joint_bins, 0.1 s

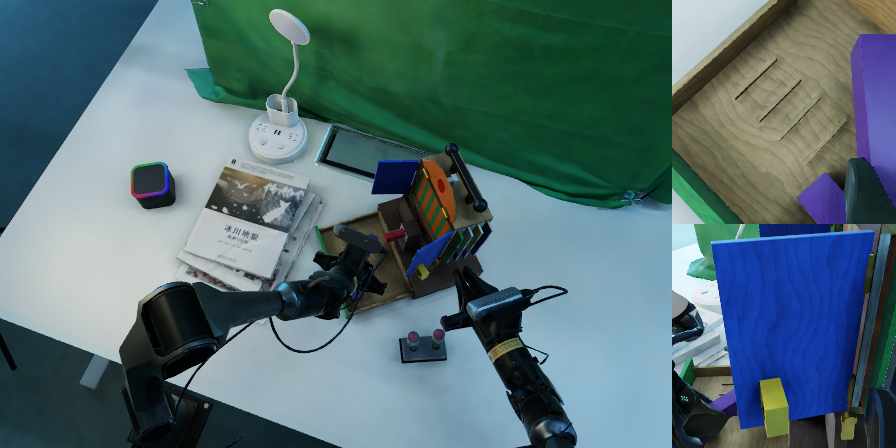R joints 10 90 -34 -44 -47 30, 376 -120 187, 75 63 -21, 63 -77 -6, 12. L joints -44 109 -62 60 26 -83, 385 64 53, 61 -7 -79, -13 -99 -1, 18. Camera 31 -19 1020, 39 15 -91, 35 -94 0

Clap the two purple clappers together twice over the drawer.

128 128 128 128 128 127 29 128 128 129 129 128 128 0
